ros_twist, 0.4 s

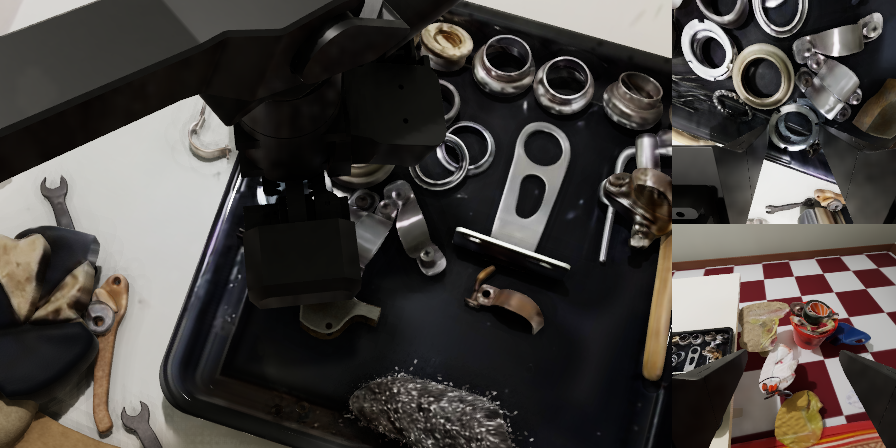R 354 -306 275, 78 1 -62, 2 -100 0, 85. L 376 142 22, 0 0 -100, -84 -54 0, 43. Camera 151 1 749, 28 14 -95, 44 -90 0

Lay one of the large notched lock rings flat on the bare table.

right_twist: {linear: {x: 0.000, y: 0.000, z: 0.000}, angular: {x: 0.00, y: 0.00, z: 0.00}}
right_gripper: {position: 0.085}
left_twist: {linear: {x: -0.008, y: 0.132, z: 0.061}, angular: {x: -0.01, y: 0.01, z: 0.88}}
left_gripper: {position: 0.039}
